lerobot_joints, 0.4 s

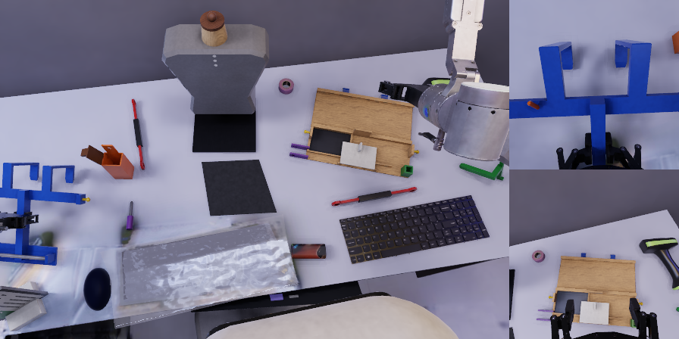R joints 101 80 -91 -129 143 19 -79, 440 -331 315, 67 -24 -71, -33 -94 0, 70. L joints -94 82 115 -81 -72 41 -23, 446 494 80, 41 -12 -90, -30 -96 0, 16. Camera 124 29 848, 38 -9 -92, -22 -98 0
{"right_j1.pos": 101.0, "right_j2.pos": 79.7, "right_j3.pos": -90.7, "right_j4.pos": -129.3, "right_j5.pos": 143.1, "right_j6.pos": 18.5, "right_j7.pos": -79.3, "right_grip.pos": 100, "left_j1.pos": -93.9, "left_j2.pos": 81.7, "left_j3.pos": 115.3, "left_j4.pos": -81.3, "left_j5.pos": -72.1, "left_j6.pos": 40.7, "left_j7.pos": -23.1, "left_grip.pos": 23}

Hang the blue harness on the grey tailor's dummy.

{"right_j1.pos": 101.0, "right_j2.pos": 79.7, "right_j3.pos": -90.7, "right_j4.pos": -129.3, "right_j5.pos": 143.1, "right_j6.pos": 18.5, "right_j7.pos": -79.3, "right_grip.pos": 100, "left_j1.pos": -95.4, "left_j2.pos": 82.5, "left_j3.pos": 114.3, "left_j4.pos": -82.0, "left_j5.pos": -71.2, "left_j6.pos": 42.3, "left_j7.pos": -23.9, "left_grip.pos": 0}
